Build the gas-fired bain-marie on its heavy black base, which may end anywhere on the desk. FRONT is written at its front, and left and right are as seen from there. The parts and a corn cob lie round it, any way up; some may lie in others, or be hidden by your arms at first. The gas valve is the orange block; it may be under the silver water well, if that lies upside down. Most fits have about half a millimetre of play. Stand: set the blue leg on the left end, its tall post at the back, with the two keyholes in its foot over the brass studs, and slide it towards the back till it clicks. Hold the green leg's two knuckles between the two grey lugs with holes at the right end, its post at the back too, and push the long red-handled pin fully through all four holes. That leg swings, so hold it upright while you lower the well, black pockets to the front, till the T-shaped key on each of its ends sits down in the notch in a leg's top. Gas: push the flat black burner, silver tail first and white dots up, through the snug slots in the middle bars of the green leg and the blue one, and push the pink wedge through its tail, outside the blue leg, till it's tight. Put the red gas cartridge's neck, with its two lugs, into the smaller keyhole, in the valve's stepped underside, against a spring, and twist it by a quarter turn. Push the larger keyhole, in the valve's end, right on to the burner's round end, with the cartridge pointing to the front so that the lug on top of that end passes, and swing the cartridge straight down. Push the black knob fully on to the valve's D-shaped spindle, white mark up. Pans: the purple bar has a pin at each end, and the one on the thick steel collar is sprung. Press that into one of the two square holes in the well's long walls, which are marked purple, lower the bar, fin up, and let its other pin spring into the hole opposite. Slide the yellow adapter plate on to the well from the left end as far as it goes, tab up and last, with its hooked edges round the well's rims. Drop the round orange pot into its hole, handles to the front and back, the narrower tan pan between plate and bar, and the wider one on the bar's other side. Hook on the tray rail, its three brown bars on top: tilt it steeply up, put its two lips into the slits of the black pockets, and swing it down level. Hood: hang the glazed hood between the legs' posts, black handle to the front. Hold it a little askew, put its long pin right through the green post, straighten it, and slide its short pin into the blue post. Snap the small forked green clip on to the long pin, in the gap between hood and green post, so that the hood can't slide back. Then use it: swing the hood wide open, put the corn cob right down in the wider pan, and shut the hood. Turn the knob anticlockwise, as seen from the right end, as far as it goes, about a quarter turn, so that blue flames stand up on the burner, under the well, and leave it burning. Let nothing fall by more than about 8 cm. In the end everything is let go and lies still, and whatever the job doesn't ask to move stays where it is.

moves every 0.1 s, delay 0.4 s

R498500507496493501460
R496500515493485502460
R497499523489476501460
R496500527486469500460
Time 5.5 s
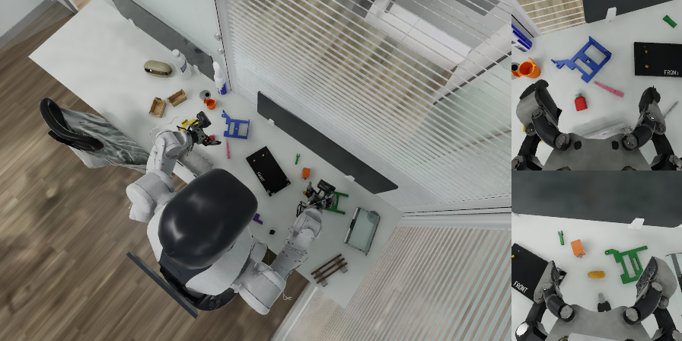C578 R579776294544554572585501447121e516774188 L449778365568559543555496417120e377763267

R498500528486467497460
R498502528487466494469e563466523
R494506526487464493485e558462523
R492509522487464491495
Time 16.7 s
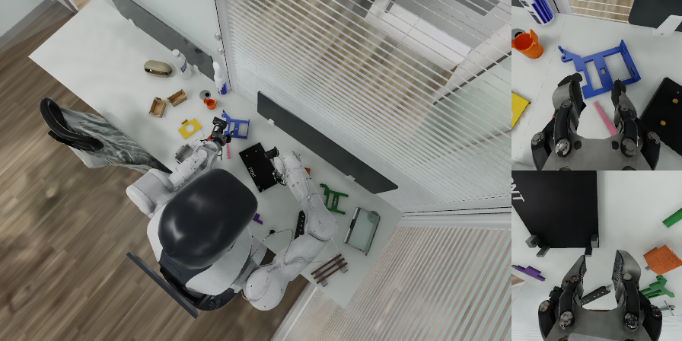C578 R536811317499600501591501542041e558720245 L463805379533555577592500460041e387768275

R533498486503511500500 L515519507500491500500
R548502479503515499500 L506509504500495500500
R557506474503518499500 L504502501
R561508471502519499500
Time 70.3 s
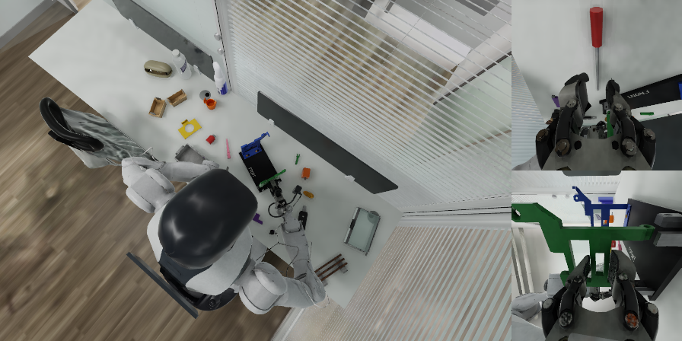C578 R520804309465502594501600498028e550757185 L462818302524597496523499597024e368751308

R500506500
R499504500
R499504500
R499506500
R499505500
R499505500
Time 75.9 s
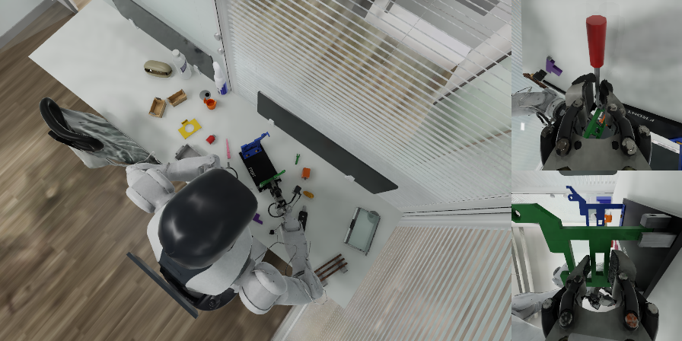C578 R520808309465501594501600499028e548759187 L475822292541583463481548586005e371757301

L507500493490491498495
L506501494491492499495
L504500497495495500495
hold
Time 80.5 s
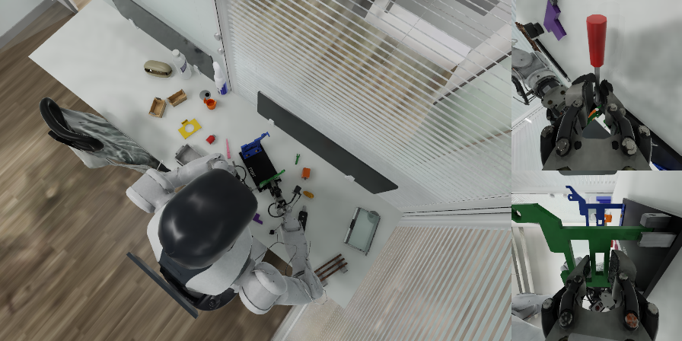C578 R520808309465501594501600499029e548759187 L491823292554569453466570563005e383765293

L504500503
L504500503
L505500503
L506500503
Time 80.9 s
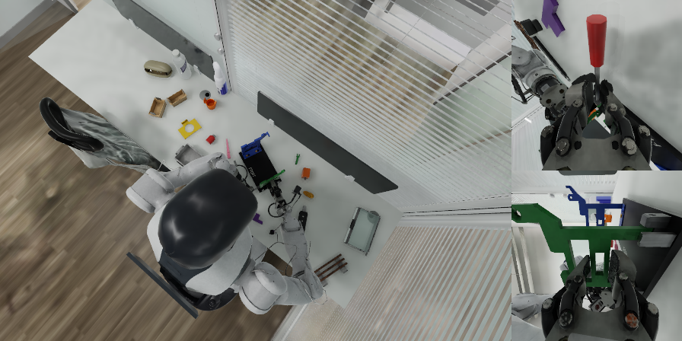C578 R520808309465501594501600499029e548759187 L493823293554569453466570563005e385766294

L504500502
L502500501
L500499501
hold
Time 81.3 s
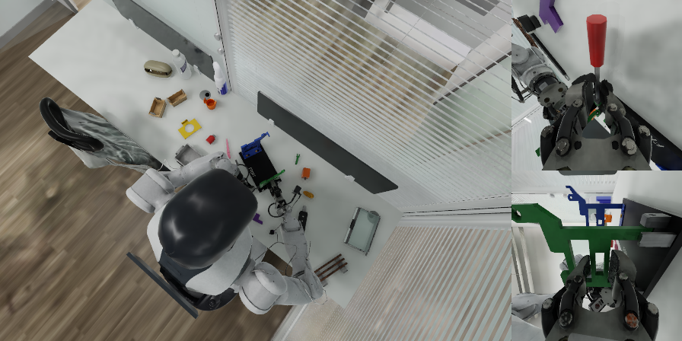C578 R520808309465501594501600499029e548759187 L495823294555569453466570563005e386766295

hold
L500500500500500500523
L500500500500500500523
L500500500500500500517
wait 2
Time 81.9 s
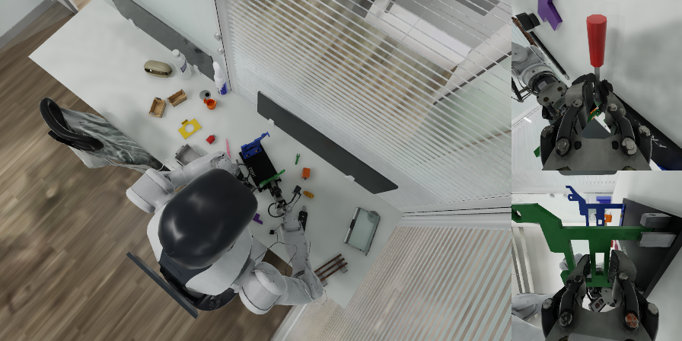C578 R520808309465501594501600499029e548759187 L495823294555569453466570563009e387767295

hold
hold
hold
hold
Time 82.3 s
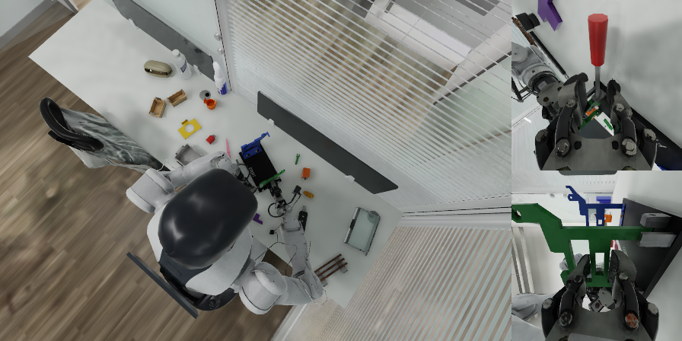C578 R520808309465501594501600499029e548759187 L495823294555569453466570563026e386766294

L490500495
L479501489
L474502486
L477501487
L482500490
L485500493
L490500496
L492501496
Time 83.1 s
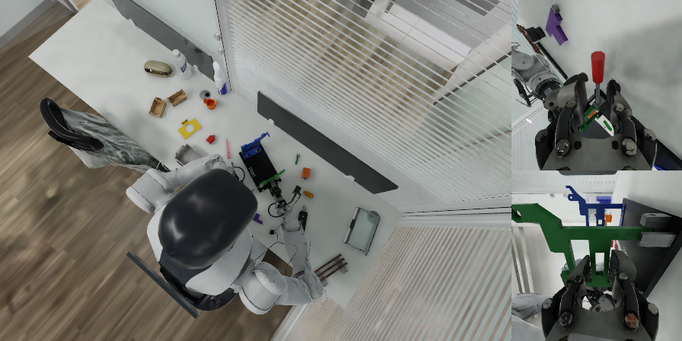C578 R520808309465501594501600499029e548759187 L487823289554569452466570563026e380764292

L493500497
L493500497
L494500498
L494500498
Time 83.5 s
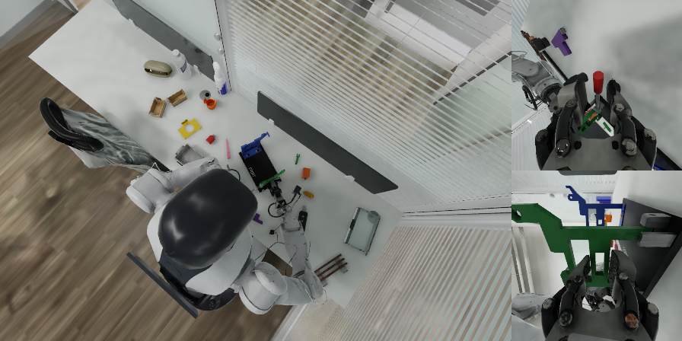C578 R520808309465501594501600499029e548759187 L482823286554569452466570563026e375762290

L494500498
L494500498e496499493
L496500499e498499494
L499500499500500500473
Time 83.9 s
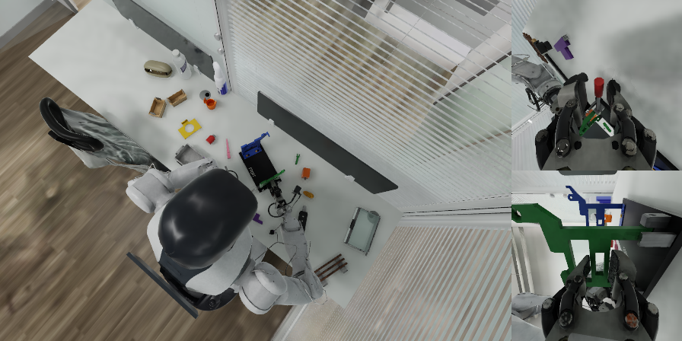C578 R520808309465501594501600499029e548759187 L480823285554569452466570563026e372761288

L500500500500500500473
L500500500500500500485
L500500500500500500488
L500500500500500500488
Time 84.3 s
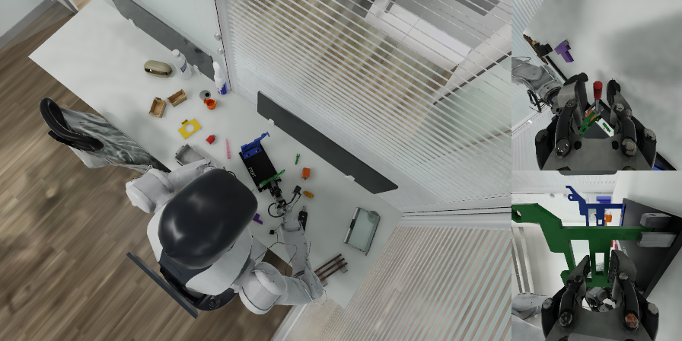C578 R520808309465501594501600499029e548759187 L478823284554569453466570563015e371760287

L500500500500500500488
L500500500
hold
hold
hold
R501501500
R501501500501501501500
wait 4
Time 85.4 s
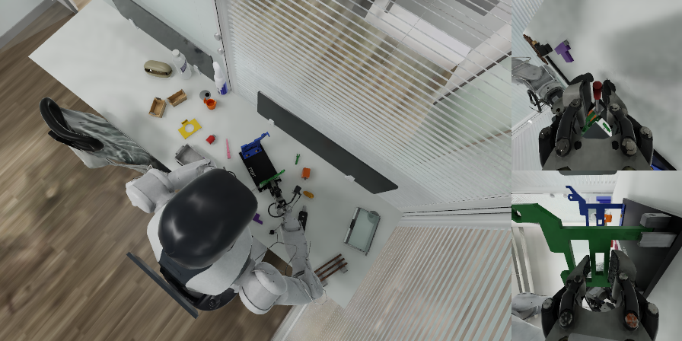C578 R520808309465501594501600500028e548759187 L478823284554569453466570563012e371760287

L502499502
L504498503500501501490
L506498504
L505499503
L505499502
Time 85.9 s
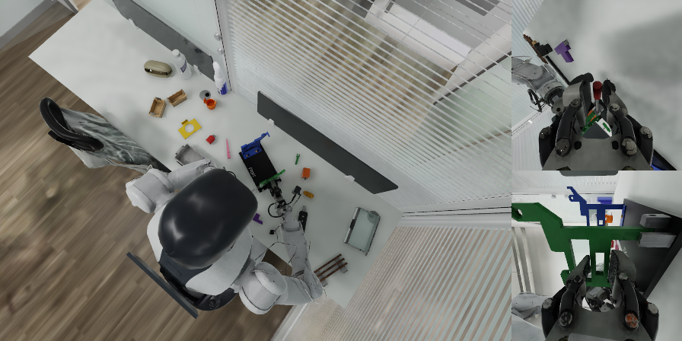C578 R520808309465500594500600500028e548759188 L478823284554569452466570563012e372761287

L506499503
L507499504499500500490
L505499503
L504499502
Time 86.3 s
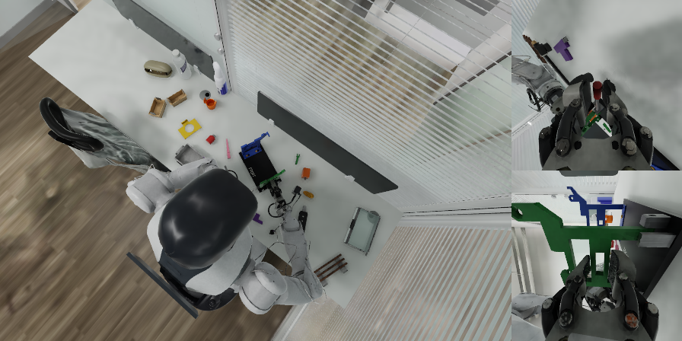C578 R520808309465500594500600500028e548759188 L480823286553570452466569563012e373762288

L505499503
L507499503
L505500503
L505500503
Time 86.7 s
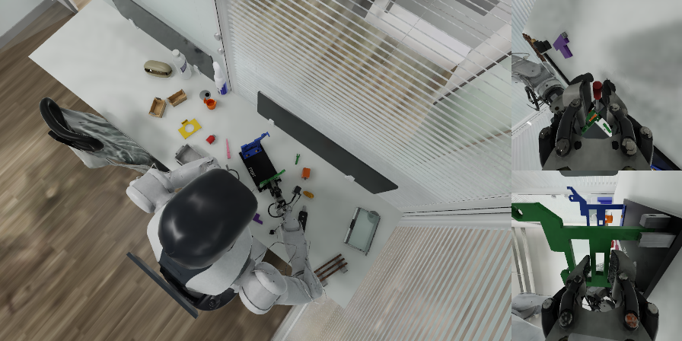C578 R520808309465500594500600500028e548759188 L481823286553570451466570563012e375762289

L506500503
L506499503
L504499502
L505500502
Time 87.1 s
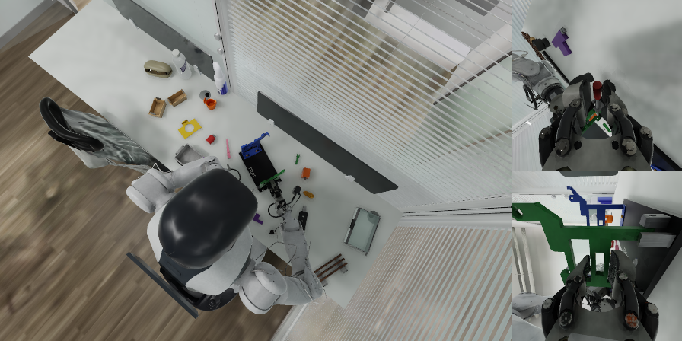C578 R520808309465500594500600500028e548759188 L483823287553569451466570563012e377763290

L506500503
L506499503
L504499502
L505500502
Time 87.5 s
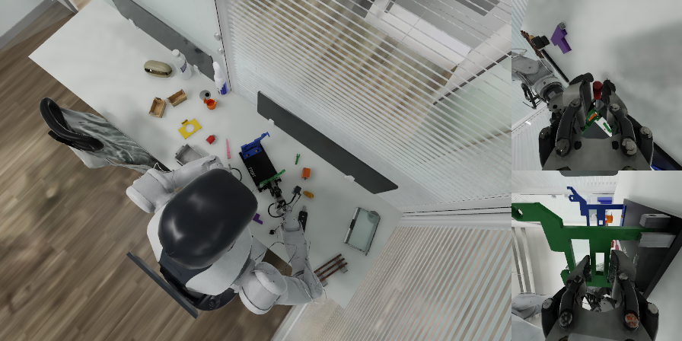C578 R520808309465500594500600500028e548759188 L485823288553569451466570563012e378764290

L506500503
L507500504
L505500502
L504499502
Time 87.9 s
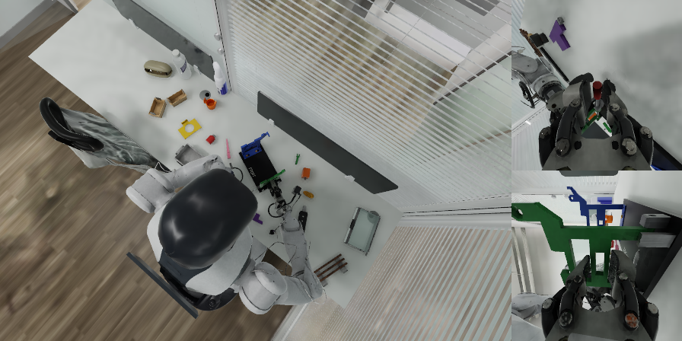C578 R520808309465500594500600500028e548759188 L486823289553569451466570563012e380764291

L505499503
L506500503
L505500502
L505500502
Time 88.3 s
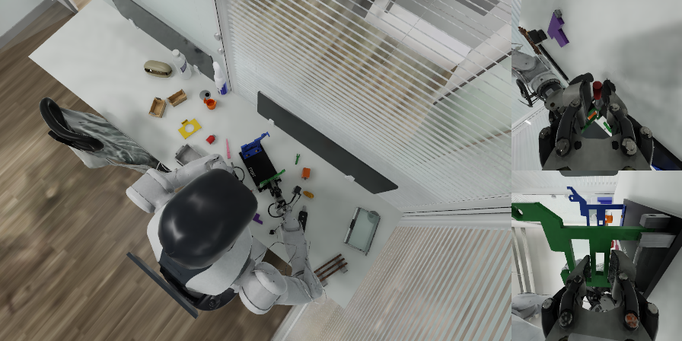C578 R520808309465500594500600500028e548759188 L488823290553569451466570563012e382765292

L506500503
L506499503
L504499502
L505500502
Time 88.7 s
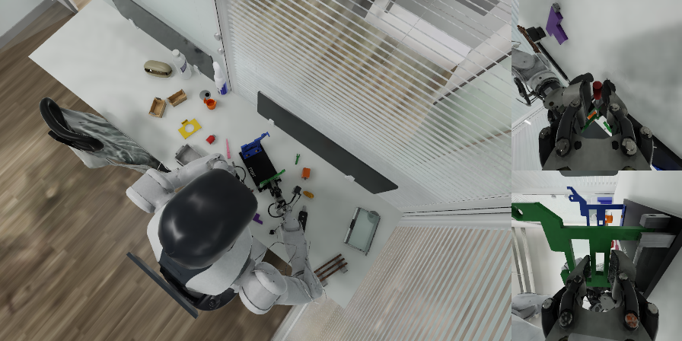C578 R520808309465500594500600500028e548759188 L490823291553569451466570563012e383766292

L506500503
L506499503
L505499502
L505499503
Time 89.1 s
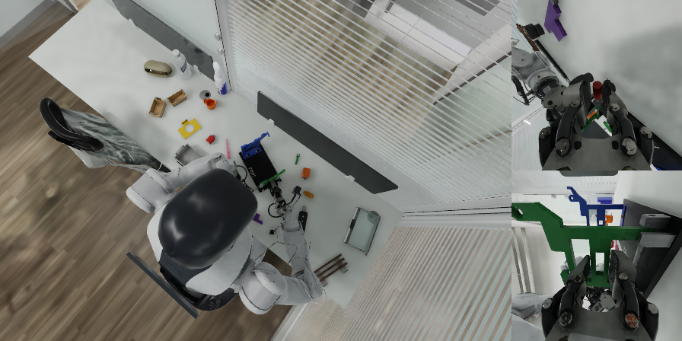C578 R520808309465500594500600500028e548759188 L491823292553569451466570563012e385766293

L506499503
L507500504
L505500502e502499507
L504499502e501499507
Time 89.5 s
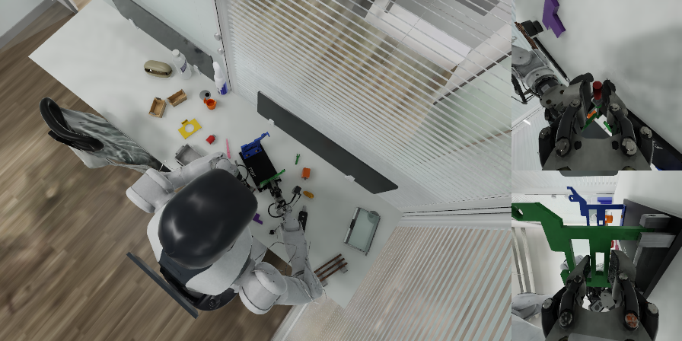C578 R520808309465500594500600500028e548759188 L493823293553569451466570563012e386767294

L505499503
L506499503
L505499503
L505499503
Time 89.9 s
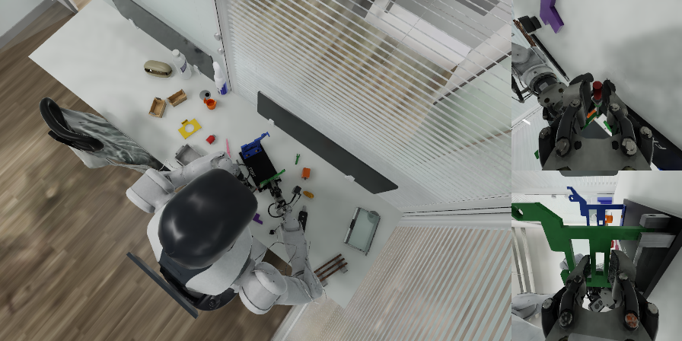C578 R520808309465500594500600500028e548759188 L495823293553570451466570563012e388767295

L506499503
L507499504
L506499503
L500500500500500500490
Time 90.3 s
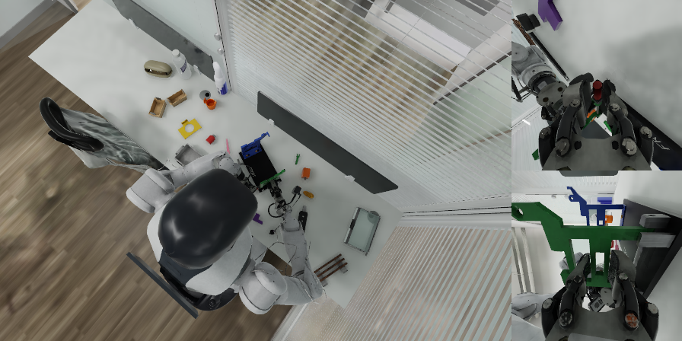C578 R520808309465500594500600500028e548759188 L496823294553570451466570563012e389767296

hold
hold
hold
L501500501500500500518
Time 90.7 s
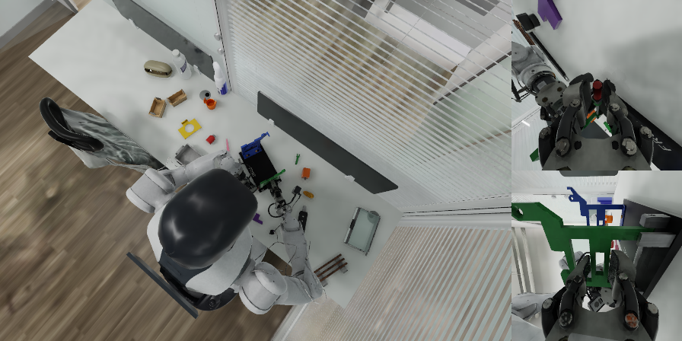C578 R520808309465500594500600500028e548759188 L496823294552570450466570563012e390767297

L501500501500500500518
L501500500500500500514
hold
hold
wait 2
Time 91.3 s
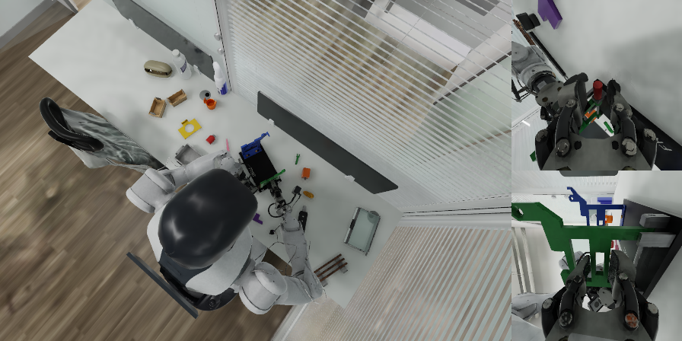C578 R520808309465500594500600500028e548759188 L497823294552570450466570563028e390767297

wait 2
L492489508
L483478516
L478478520506504498500
L478482517511508496500
L476485515519516492500
L474487516526522489500
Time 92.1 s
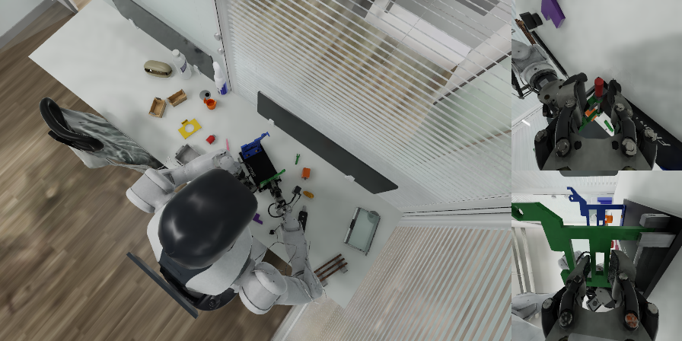C578 R520808309465500594500600500028e548759188 L494819297552569450466570562028e387765299

L474488517528525489500
L473489517528527489500
L473489517528527488500e468469516
L472489517528527487500
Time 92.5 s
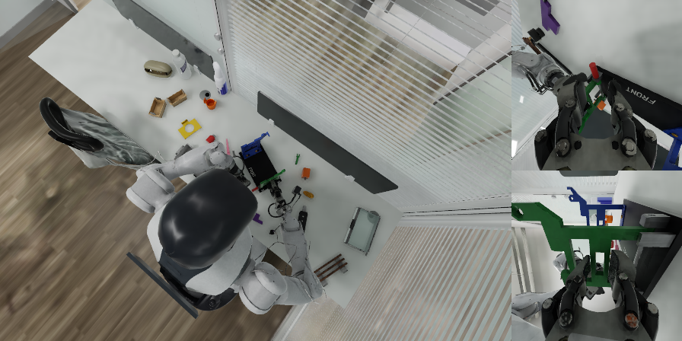C578 R520808309465500594500600500028e548759188 L485812305550576459489553584028e378759304

L470489516528528487500
L468490516527528487500
L466491515527528489500
L465492514527528491500e472431521
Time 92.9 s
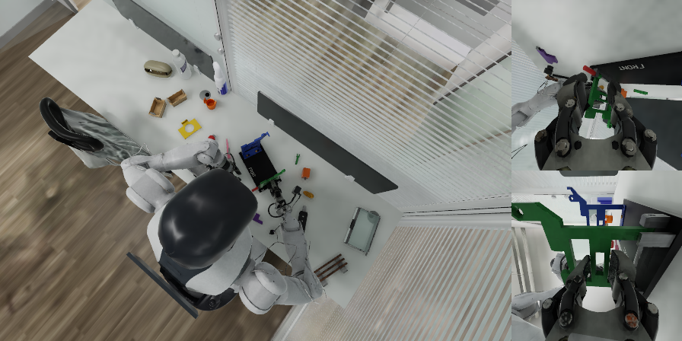C578 R520808309465500594500600500028e548759188 L474808313552581472532512594028e365748309

L464493512526530493500e482418533
L461496511526532496500
L463498508523533497500
L463500505522536499500
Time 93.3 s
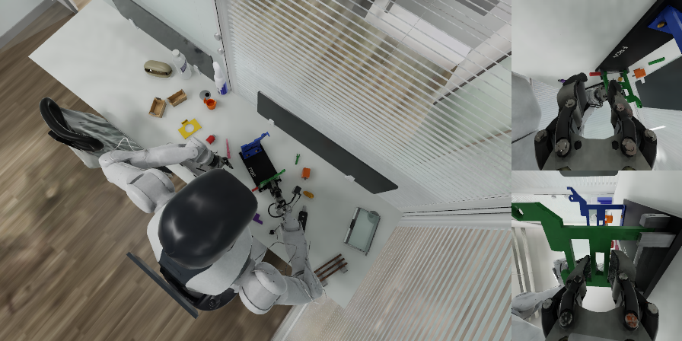C578 R520808309465500594500600500028e548759188 L463803321559579484564466569028e354729312

L465502506518531499500
L469502510515525499500
L480502507510517499500
L488502504506511499500
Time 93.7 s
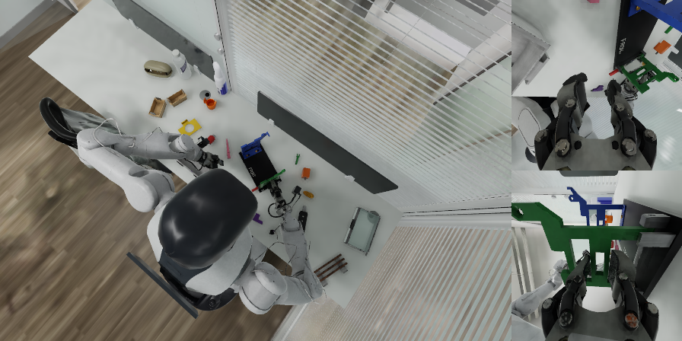C578 R520808309465500594500600500028e548759188 L450801325557580484582445516028e350707319

L483503504508518499500
L476503506512526499500
L471505507514531498500
L469506505515535498500
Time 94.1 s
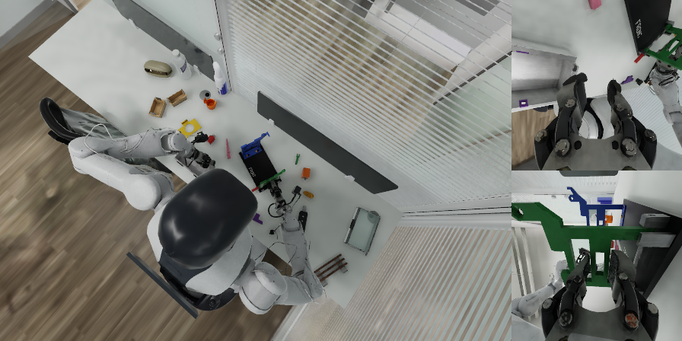C578 R520808309465500594500600500028e548759188 L441802328554582481580443483028e346706313

L469507503515537499500
L471506501514537500500e497504493
L473506499514537501500e497506492
L477504498514537501500
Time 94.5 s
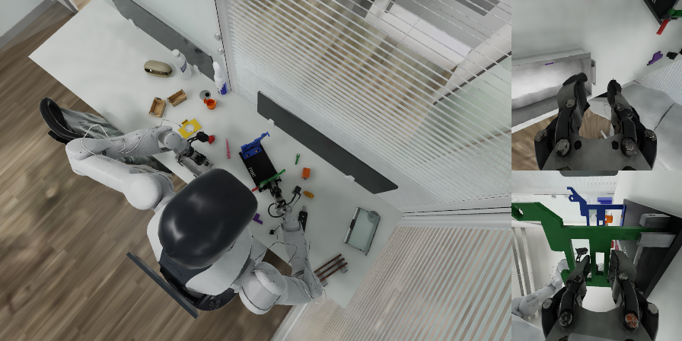C578 R520808309465500594500600500028e548759188 L430804330546585475559449438028e345706311

L478503495515537503500
L479502494516537504500
L482501492516536505500
L485501493516535506500e495504485
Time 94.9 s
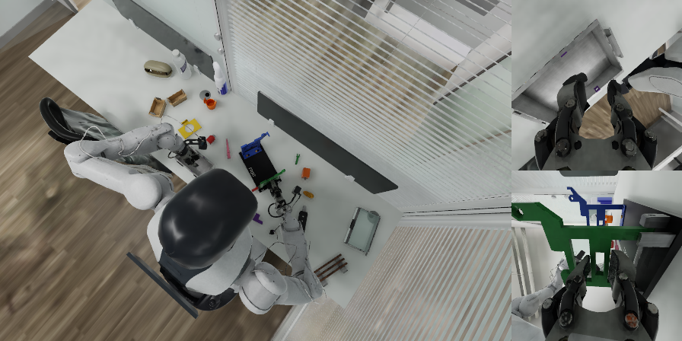C578 R520808309465500594500600500028e548759188 L418806330529591472514467407028e344706308

L489501494513531506500e496503489
L493501494511526505500
L496501495508518503500
L497501493504511502500
